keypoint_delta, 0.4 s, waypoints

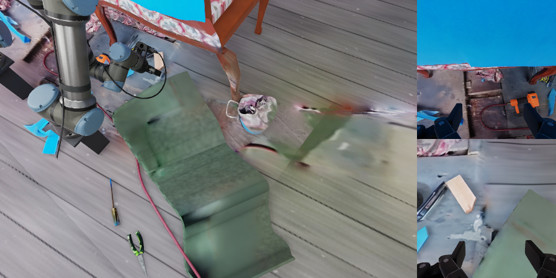R -319 1014 824, 21 89 41, 89 1 -46, 87. L -966 539 1164, 27 89 38, 82 0 -58, 88. Camera 1188, -2 92 39, 100 3 0

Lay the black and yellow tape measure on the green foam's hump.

R413533599460482503473483573 L500500500504500497496500503
